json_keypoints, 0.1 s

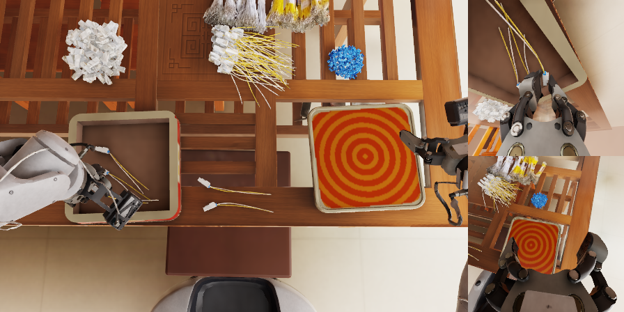R 455 -343 176, 78 22 -58, 27 -96 1, 121. L 334 308 48, 0 -1 -100, -81 59 -1, 9. Camera 234 16 878, 21 0 -98, 2 -100 0
{"right": {"points": [361.1, -368.9, 245.9, 436.1, -275.3, 175.6, 474.1, -410.7, 176.4]}, "left": {"points": [333.7, 309.0, 167.7, 322.4, 316.9, 47.6, 345.9, 299.8, 47.8]}}

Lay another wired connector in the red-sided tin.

{"left": {"points": [332.9, 309.4, 143.9, 324.5, 315.3, 23.9, 340.7, 303.6, 23.9]}}
